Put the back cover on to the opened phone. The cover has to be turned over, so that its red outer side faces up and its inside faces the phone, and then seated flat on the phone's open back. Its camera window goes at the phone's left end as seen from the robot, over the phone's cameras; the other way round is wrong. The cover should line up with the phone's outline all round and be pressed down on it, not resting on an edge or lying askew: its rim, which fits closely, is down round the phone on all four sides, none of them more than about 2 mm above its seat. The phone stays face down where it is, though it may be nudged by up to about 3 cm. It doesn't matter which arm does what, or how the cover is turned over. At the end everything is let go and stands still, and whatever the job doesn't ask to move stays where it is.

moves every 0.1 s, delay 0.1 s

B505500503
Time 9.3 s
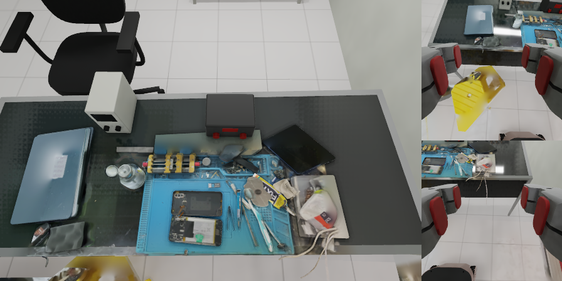C566 R584601156501569573600501498104e587534021 L382599179502569572600497499104e374532044 E500550

L498497502 B510500501
R501499502 L498497502 B515500500
L499498501 B518500500
B519500500
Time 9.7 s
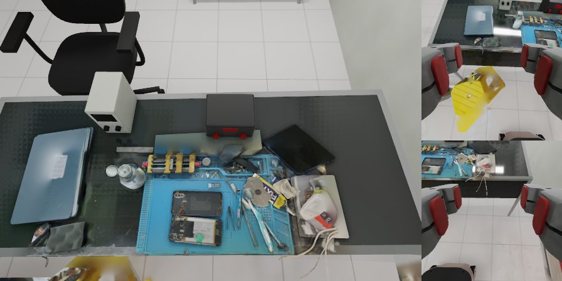C566 R584601158501569573600501498106e587534023 L382599182502569572600497499106e374532046 E500550

B520500500
B520500500
B520500500
B519500500
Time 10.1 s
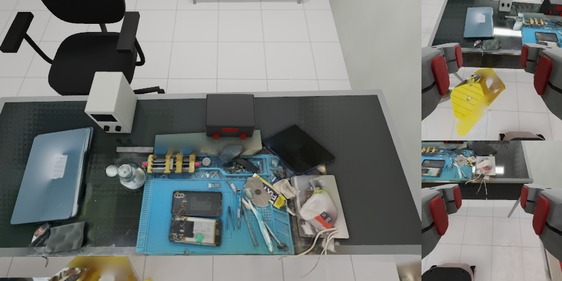C566 R584601164501569573600501498106e587534028 L382599187502569572600497499106e375532051 E500550

B519500500
B519500500
L500500500500500500505 B519500500
B519500500
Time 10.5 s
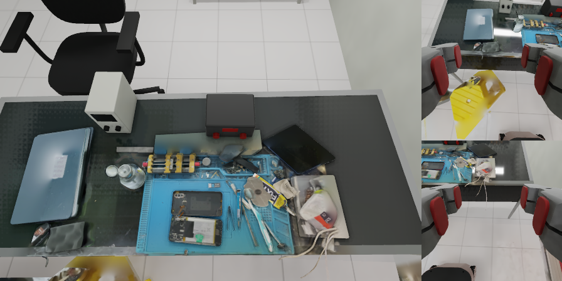C566 R584601169501569573600501498106e587534033 L382599192502569572600497499103e375532056 E500550

B520500500
B520500500
B520500500
B519500500
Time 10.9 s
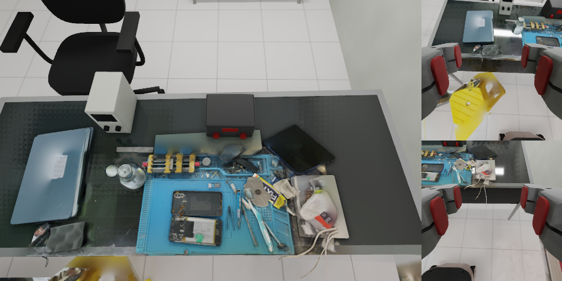C566 R584601174501569573600501498106e587534038 L382599197502569572600497499105e375532061 E500550

B519500500
B519500500
B519500500
B520500500
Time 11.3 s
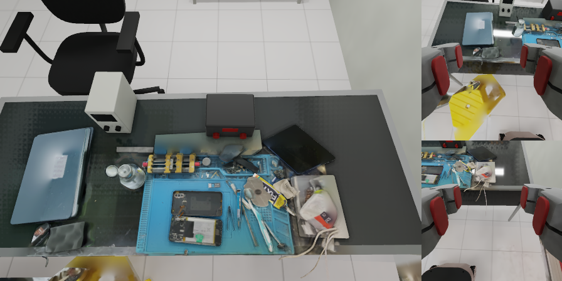C566 R584601179501569573600501498106e587534043 L382599202502569572600497499106e375532066 E500550

B520500500
B520500500
B519500500
B519500500
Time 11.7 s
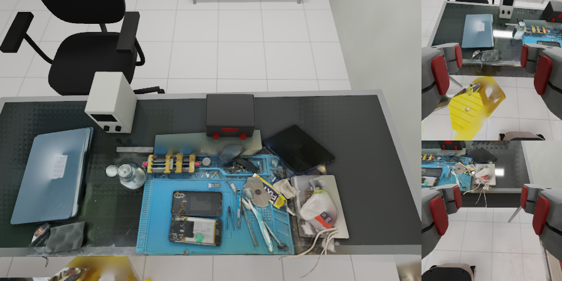C566 R584601184501569573600501498106e587534048 L382599207502569572600497499106e375532071 E500550

B519500500
B519500500
B520500500
B520500500
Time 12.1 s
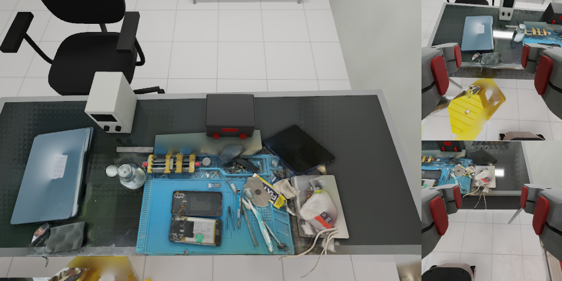C566 R585601189501569573600501498106e587534053 L382599212502569572600497499103e375532076 E500550

B520500500
B519500500
B519500500
B519500500
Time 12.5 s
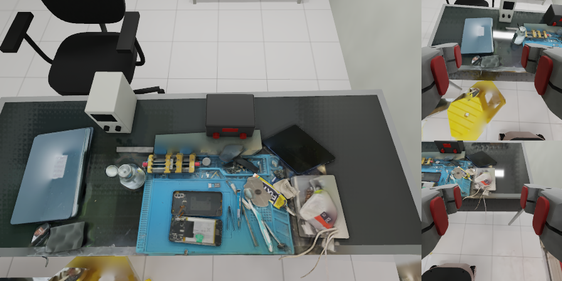C566 R585601194501569573600501498106e587534058 L382599217502569572600497499105e375532082 E500550

B519500500
B520500500
B520500500
L499501500500500500505 B520500500
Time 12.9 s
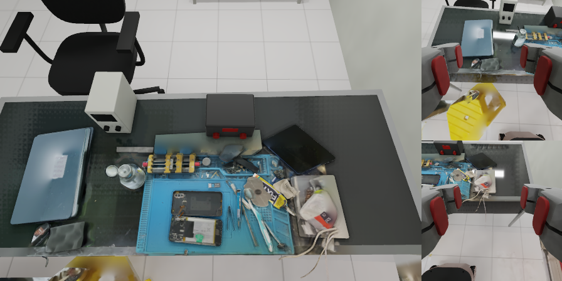C566 R585601199501569573600501498106e587534063 L383599222502569572600497499106e375532086 E500550

B519500501
B519500500
B519500500
B519500500
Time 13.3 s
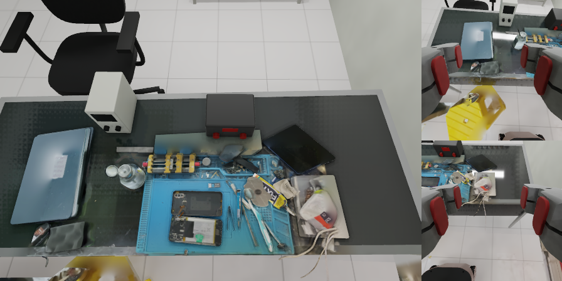C566 R585601203501569573600501498106e587534068 L383599226502569573600497499105e375532091 E500550

B520500500
B520500500
B520500500
B519500500
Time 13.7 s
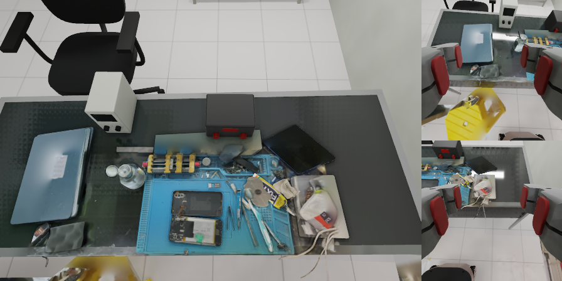C566 R585601209501569573600501498106e587534073 L383599232502569573600497499106e375532096 E500550

B519500500
B519500500
B519500500
B520500500
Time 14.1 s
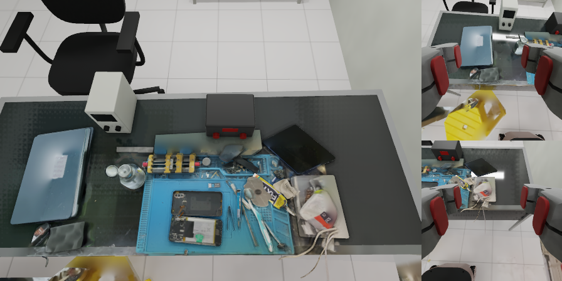C566 R585601214501569573600501498106e587534078 L383599237502569573600497499105e375532102 E500550

B520500500
B520500500
B519500500
B519500500
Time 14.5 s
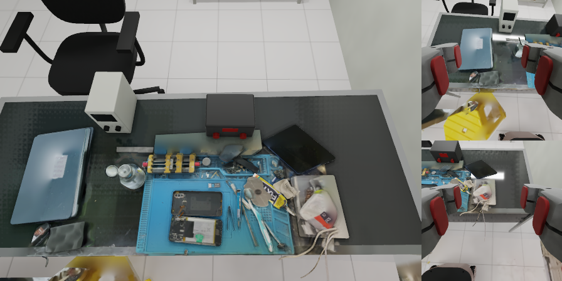C566 R585601218501569573600501498106e587534083 L383599241502569573600497499106e375532106 E500550

B519500500
B519500500
B520500500
B520500500
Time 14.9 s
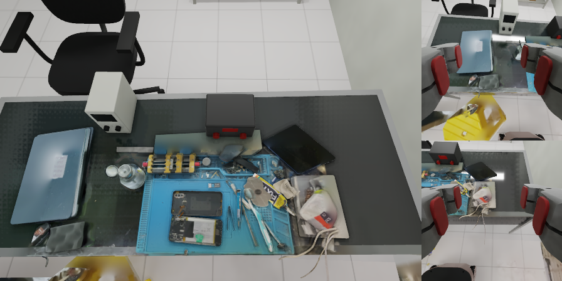C566 R585601224501569573600501498106e588534088 L383599247502569573600497499106e375532112 E500550

B520500500
B519500500
B519500500
B519500500
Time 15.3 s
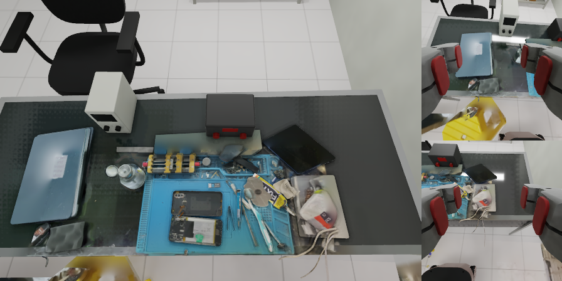C566 R585601229501569573600501498106e588534093 L383599252502569573600497499106e376532117 E500550

B519500500
B519500500
B519500500
B519500500
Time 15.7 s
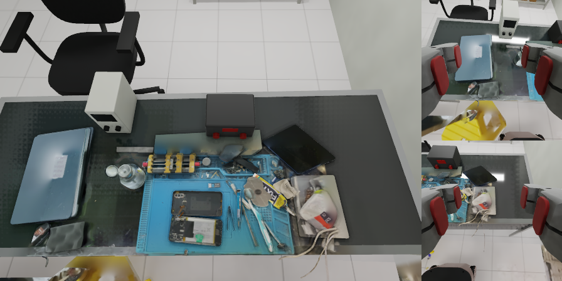C566 R585601234501569573600501498106e588534098 L383599257502569573600497499105e376532122 E500550

B520500500
B520500500
B520500500
B519500500
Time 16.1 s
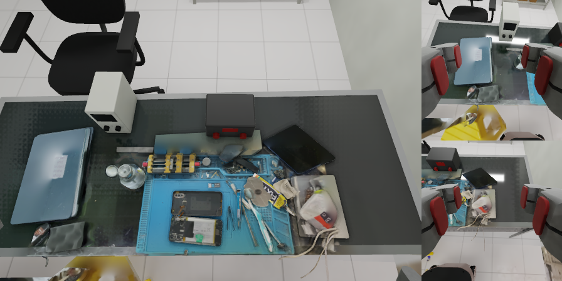C566 R585601239501569573600501498106e588534103 L383599262502569573600497499105e376532127 E500550

B519500500
B519500500
B519500500
B520500500
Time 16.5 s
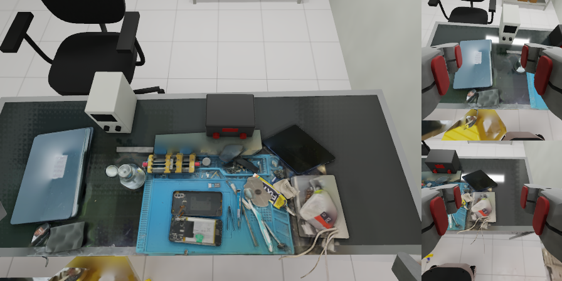C566 R585601243501569573600501498106e588534108 L383599266502569573600497499106e376532131 E500550

B520500500
B520500500
B520500500
B519500500
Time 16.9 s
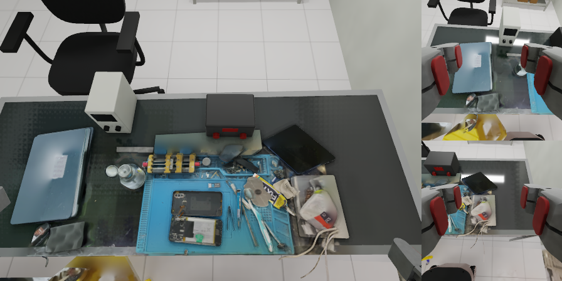C566 R585601249501569573600501498106e588534113 L384599272502569573600497499106e376532137 E500550

B519500500
B519500500
B519500500
B519500500
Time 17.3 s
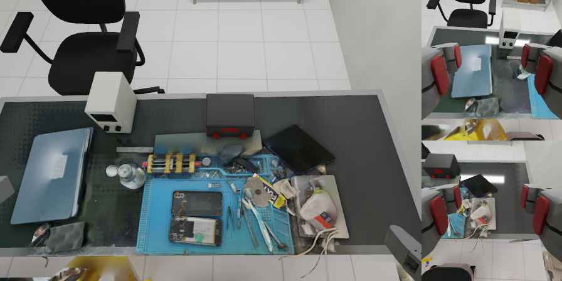C566 R586601254501569573600501498106e588534118 L384599277502569573600497499105e376532142 E500550

B520500500
B520500500
B520500500
B519500500
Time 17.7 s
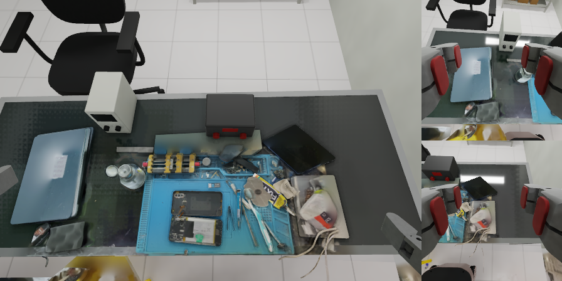C566 R586601259501569573600501498106e588534123 L384599282502569573600497499105e376532147 E500550

B519500500
B519500500
B519500500
B520500500
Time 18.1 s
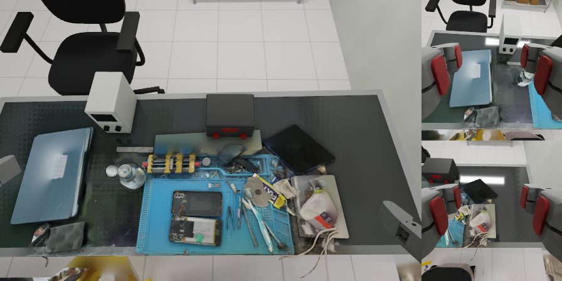C566 R586601264501569573600501498106e588534128 L384599287502569573600497499106e376532152 E500550

B520500500
B520500500
B519500500
B519500500
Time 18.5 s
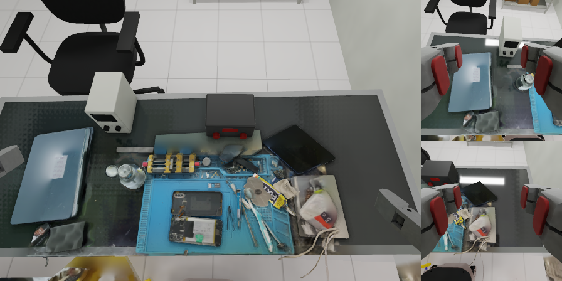C566 R586601269501569573600501498106e588534134 L384599292502569573600497499106e376532157 E500550

B519500500
B519500500
B519500500
B519500500
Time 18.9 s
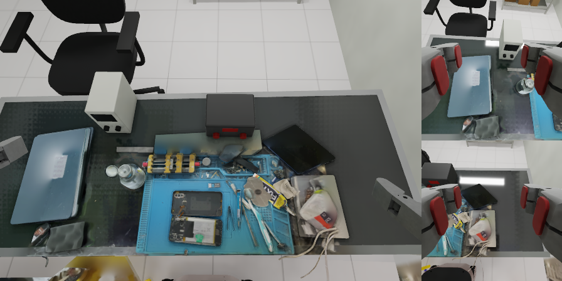C566 R586601273501569573600501498106e588534138 L384599296502569573600497499106e376532161 E500550

B519500500
B520500500
B520500500
B520500500
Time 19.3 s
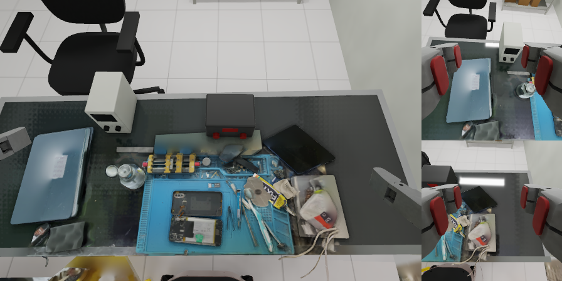C566 R586601279501569573600501498106e588534143 L384599302502569573600497499105e376532167 E500550

B520500500
B519500500
B519500500
B519500500
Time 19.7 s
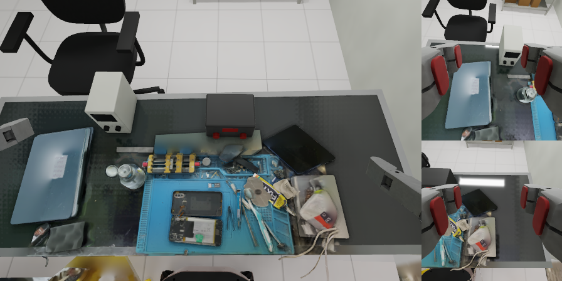C566 R586601284501569573600501498106e588534149 L384599307502569573600497499106e376532172 E500550

B519500500
B519500500
B519500500
B519500500
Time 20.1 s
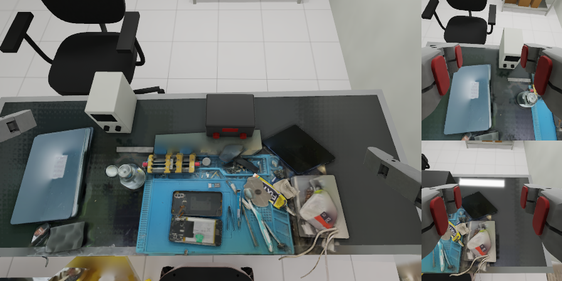C566 R586601289501569573600501498106e589534154 L384599312502569573600497499106e376532177 E500550

B520500500
B520500500
B520500500
B520500500
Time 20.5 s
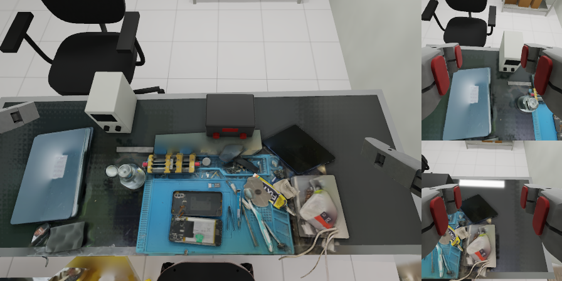C566 R586601294501569573600501498106e589534159 L384599317502569573600497499106e377532182 E500550

B519500500
B519500500
B519500500
B519500500
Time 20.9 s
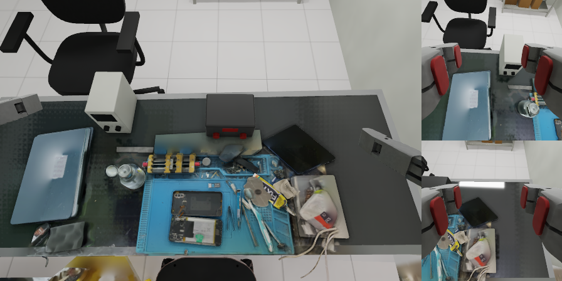C566 R586601299501569573600501498106e589534164 L384599322502569573600497499105e377532187 E500550

B520500500
B520500500
B520500500
B519500500
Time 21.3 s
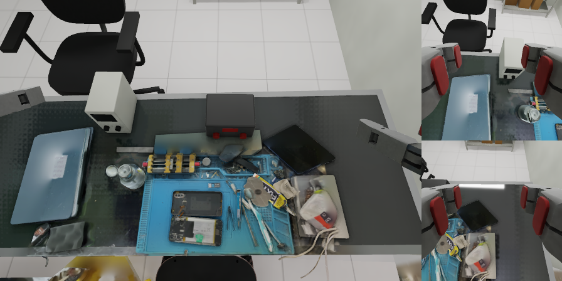C566 R586601304501569573600501498106e589534169 L384599327502569573600497499105e377532192 E500550

B519500500
B519500500
B519500500
B519500500
